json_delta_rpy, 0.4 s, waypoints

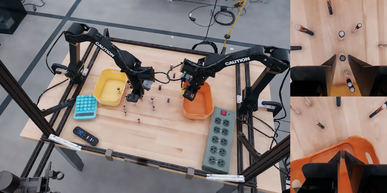R 24 -162 61, 7 23 -97, 96 -26 0, 9. L -43 76 47, -2 -26 -96, -99 11 -1, 30. Camera -666 -84 993, 54 12 -83, 22 -98 0

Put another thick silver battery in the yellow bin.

{"right": {"position": {"x": 0.3, "y": 0.1, "z": -18.8}, "rotation": {"roll": 0.0, "pitch": 0.5, "yaw": 0.1}, "grip": 0.32}, "left": {"position": {"x": -0.4, "y": -1.3, "z": -4.7}, "rotation": {"roll": -0.3, "pitch": 0.2, "yaw": -0.4}, "grip": 0.00}}
